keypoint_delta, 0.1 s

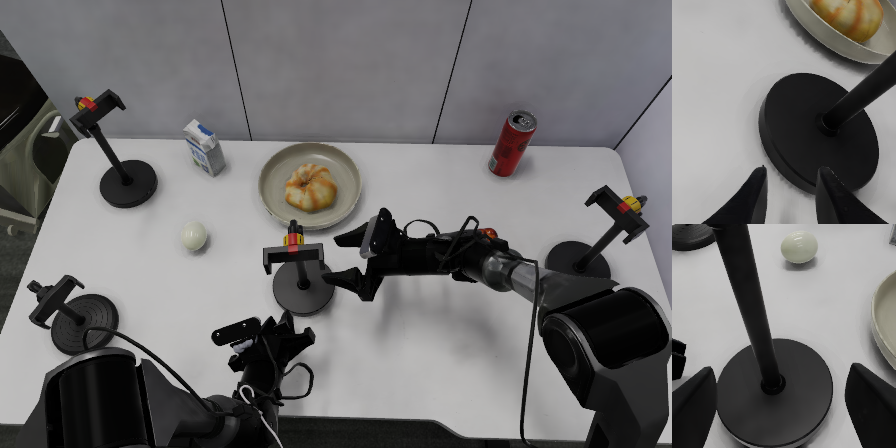R -4 730 362, -87 45 19, 26 9 96, 65. L -99 790 276, 8 55 83, 88 -42 19, 23. Camera 846, -1 86 51, 100 1 0

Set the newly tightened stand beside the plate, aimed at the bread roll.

R467509498500501490490485502 L500500500496502499504498501
